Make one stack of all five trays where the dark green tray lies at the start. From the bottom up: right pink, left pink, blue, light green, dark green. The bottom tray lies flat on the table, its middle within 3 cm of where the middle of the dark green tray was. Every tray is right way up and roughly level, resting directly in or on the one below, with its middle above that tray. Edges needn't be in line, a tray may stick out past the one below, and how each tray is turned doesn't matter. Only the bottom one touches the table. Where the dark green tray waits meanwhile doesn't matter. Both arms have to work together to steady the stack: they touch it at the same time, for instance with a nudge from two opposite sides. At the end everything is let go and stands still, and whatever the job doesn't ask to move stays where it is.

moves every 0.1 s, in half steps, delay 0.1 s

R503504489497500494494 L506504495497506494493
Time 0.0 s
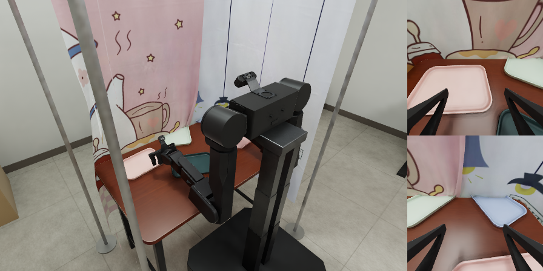C535 R521699579438533571575498566099e609700495 L435701505439535571576499565099e506700406

R504506472496496490494 L516512488495512486493
R508506455497496484486 L520508480493518480482
R513510440496494477490 L521506470490522477487
R512514430494494478484 L523510466486524478481
R514508434495494480489 L526516463483524478488
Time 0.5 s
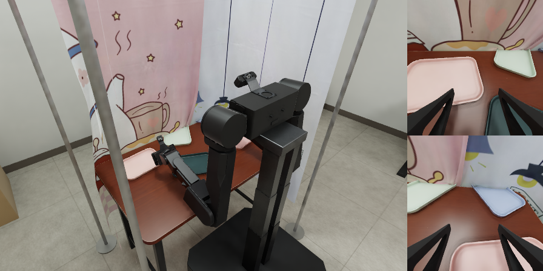C535 R525702573443545568573491567080e611700492 L441703503458548577584488553076e501698401

R512508433494494478484 L526516466486524478481
R511508434496496477490 L526514466486526478488
R509508433495496480484 L525518465481526479481
R507510430494496481490 L523520466480526480488
R508510431493498480484 L524530479482524483485
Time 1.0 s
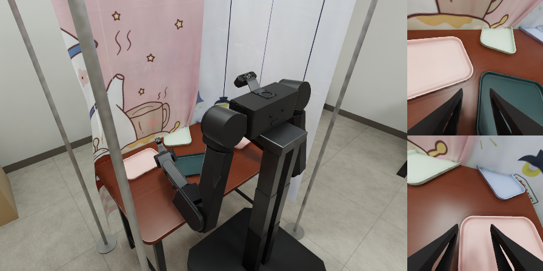C535 R530707559454561565569478569053e615699487 L448706496489564576591476533044e491694393

R505508437494498484489 L518544487485518486492
R500502455498496491495 L516538494489510488500
R502512466496498493493 L506526500495504494500
R503518473498500491493 L503518506
R500522473496498493500 L501520504
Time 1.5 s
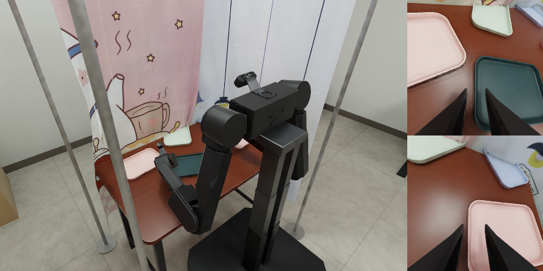C535 R532709551463568563566471570034e615698481 L453713493503570571592471525032e487691390

R500522473496498496500 L501516504
R501520480 L501512504
R500520482497498497500e507498499 L504508504
R496520487e507498505 L503506503
R498520491 L501504504
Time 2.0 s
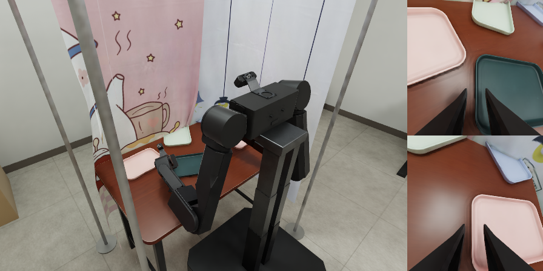C535 R533713548465570562565471570032e616698480 L453715494504571571592471525032e487691390

R502520496 L501506501
R502514496 L501506501
R503510495 L500504503
R503506495
R503506495
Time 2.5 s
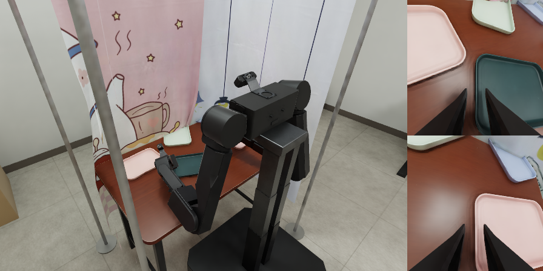C535 R532715548465570562565471570032e616698480 L453716494504571570592470525032e487691391

R503506495
R503506495
R500504494
R499502496
hold
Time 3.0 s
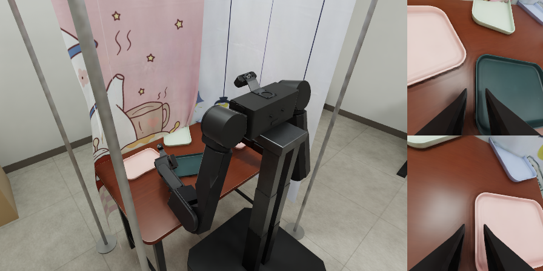C535 R532716547465571562564470571032e616698480 L453716494504571570592470525032e487691391

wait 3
R501504501 L501504501
R501510504 L503510506
R505518509499500499493 L502518511499502501494
R509524510497498497493 L503524516500504500494
R508520512500498497495 L505520514500504497494
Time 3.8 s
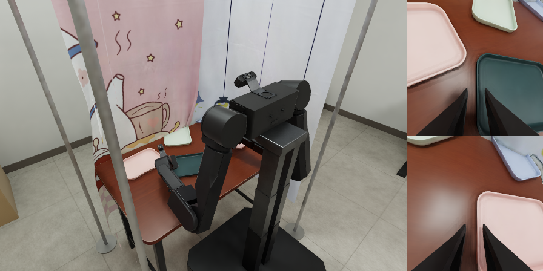C535 R532718547464571560563471572027e617698480 L453718495504571570593471524028e486691391

R508512512 L504516507
R504504507500502500475 L504506504500500500475
R503500506500502500475 L504502504500500500476
R501498504500502500490 L504500504501500499490
R501498504 L503500503
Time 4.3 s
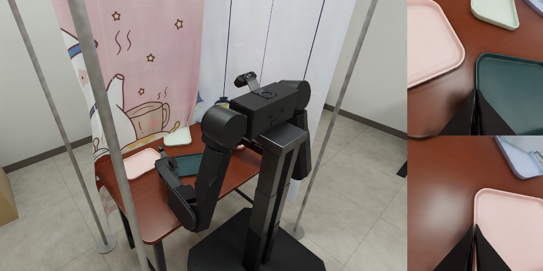C535 R533720548464571560563471572004e618698481 L453721496505572570593471523004e485692393

R501498504
R501498504 L501500501
R499484501 L503484500
R497468500 L500470500
R489458497 L497458494
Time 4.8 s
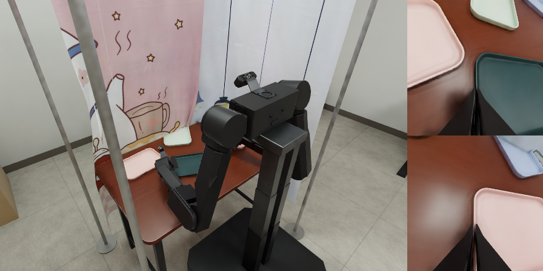C535 R534720548465572560563471572004e618698481 L453721496506572569593470523004e485692393

R482452492 L491448490505500503497
R480460496505498506496 L489460491505500506497
R483470502507498505496 L492478494
R486480502 L496488493
R487480504 L496490493
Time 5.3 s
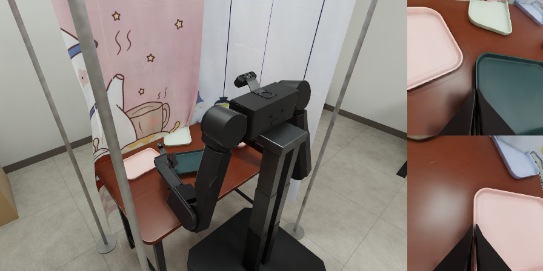C535 R535717547467573559563470572004e618698481 L453715496507571570592469522004e485692393

R487480504504500504496 L497490494
R487480504504500504496 L496490493
R490486501 L497492494
R493492498 L497496497
hold
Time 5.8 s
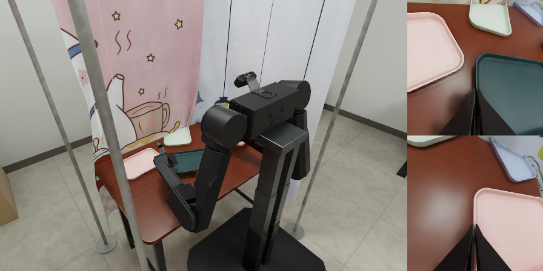C535 R533714548466572561563470572004e617698482 L453714496506571570593471522004e485691392

hold
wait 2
R495500488500494500496 L498496489500496500497
R490500477500490500496 L494492476500490500497
R485502460500482500496 L493488456500484500497
R486504448499478499496 L496492442499482499497
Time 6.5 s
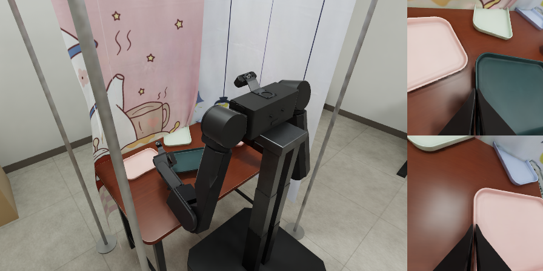C535 R530713545462571559560470574004e617698481 L451711493502570571592471527004e487691390

R488508433497472497496 L495494432499476499497
R487510426497468497496 L494496427499472499497
R498510450500478497496 L501498450500482500497
R496510450499478499496 L504500451500480500497
R489510437497470497496 L503500441501472499497
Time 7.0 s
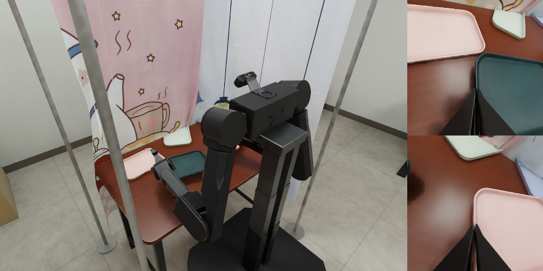C535 R524712532449570550543470585004e620697481 L447710478488571569585472544004e497689379

R497510452497478497496 L510506451500480497497
R498510453499478496496 L511508452499480499497
R492512440499470496496 L502502445501472499497
R488512430499464499496 L507500430501468499497
R488510433497466497496 L513510424499468496497
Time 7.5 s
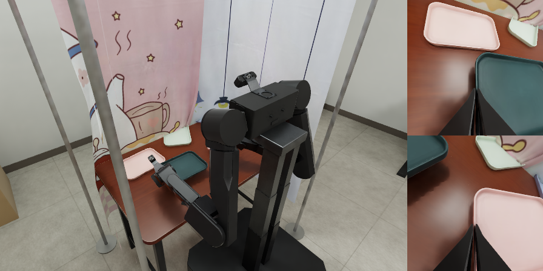C535 R518712518439570537522470593004e622696484 L446709464472570565573471562004e510687374

R489510437499466496496 L512504433500470497497
R485508438499464499496 L511500437500470500497
R483506448501464499496 L511502437499470499497
R484508452501466499496 L513504440500470497497
R483512451499466496496 L512504441501470499497
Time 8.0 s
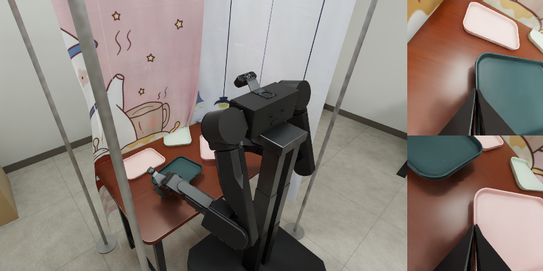C535 R512712502430570517492470595004e622696490 L447710448456571556553471579004e527684370

R486516451499466496496 L515504441500470497497
R483516457500466497496 L516506440499468499497
R485520457500464494496 L514502444500468500497
R481518461500464494496 L519504446500468497497
R479518465502466496496 L517504444499468499497
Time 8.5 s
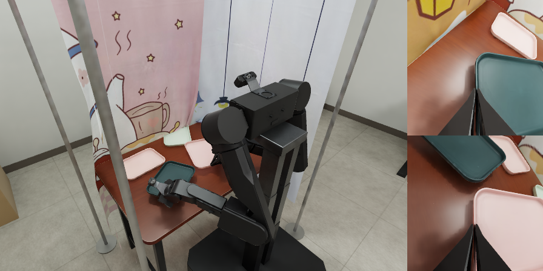C535 R506712489428569496466470589004e616698498 L448710435443570544532470590004e541682372

R479518468502466496496 L519504443500468497497e548480505
R478516463499466496496 L519506440500466497497e544480501
R484524479499476496496 L517510441499468499497
R491532490497486497496 L516514443500468497497
R500534492496494496496 L514520444500468497497e527486503
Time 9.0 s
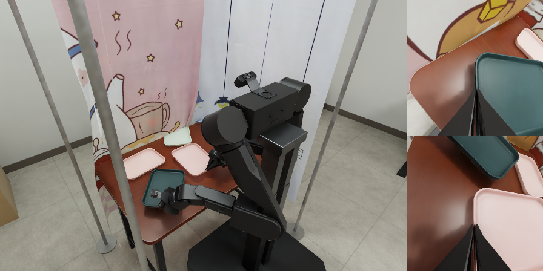C535 R500714481432570477441468574004e606698509 L450710419432570523502470595004e552679375

R506530497499498496496 L509522444499470499497e513486491
R507524505 L515534465499484496497
R510522502 L512540481500492494497
R508518503500500494519 L515542487499494493497e498490483
R510514502500500494519 L515536492497496494497e491486475
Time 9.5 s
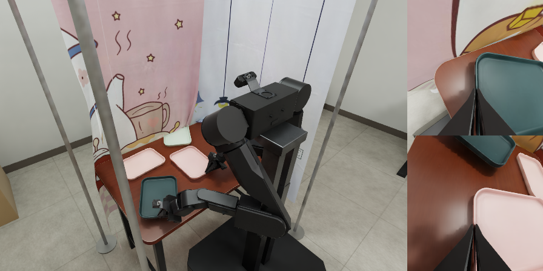C535 R499717480433569474439469573006e605698510 L451713410428568511484469594004e556677376

R513500502499500496519 L517530501499504493497
R517486501499500496506 L509522498
R519466510499506499507 L507520493499500496520
R520454522497512500505 L509518492496500496520e487488474
R516466542497522500500 L512502489496500496519e488480465
